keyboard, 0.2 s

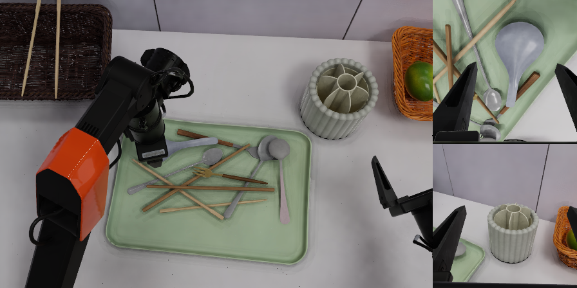R 286 690 229, -34 -7 94, 94 -2 34, 97. L -118 858 301, 0 100 1, -23 -1 97, 75. Camera 925, 0 94 33, 100 0 0

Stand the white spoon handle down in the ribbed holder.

L> s1 x1
